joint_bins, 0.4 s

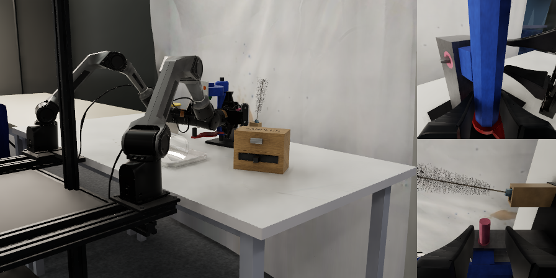R joints 23 138 -86 15 -47 80, 579 -21 125, 95 31 -3, -3 0 -100, 40. L joints -21 135 -77 26 -48 -18, 553 50 87, 80 -58 -16, -59 -81 0, 32. Camera -523 -1103 349, 65 73 -20, 75 -66 0

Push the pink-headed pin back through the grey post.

125 106 155 125 131 97 103 128 128 128 128 128 128 0
